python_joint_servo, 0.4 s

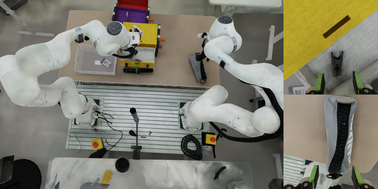R joints 44 -47 -38 -151 -26 98 13, 297 -418 146, -17 -4 -98, 26 -97 -1, 55. L joints -66 -24 18 -142 15 131 -20, 332 67 181, 19 -13 -97, -58 -82 0, 47. Camera -173 -29 1164, 22 1 -98, 4 -100 0
right.servo_j([0.775, -0.819, -0.670, -2.642, -0.456, 1.712, 0.228])
right.gripper.move(0.055)
left.servo_j([-1.145, -0.423, 0.313, -2.474, 0.259, 2.292, -0.347])
left.gripper.move(0.047)

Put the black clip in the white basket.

right.gripper.move(0.054)
left.servo_j([-1.157, -0.403, 0.339, -2.475, 0.239, 2.308, -0.301])
left.gripper.move(0.046)
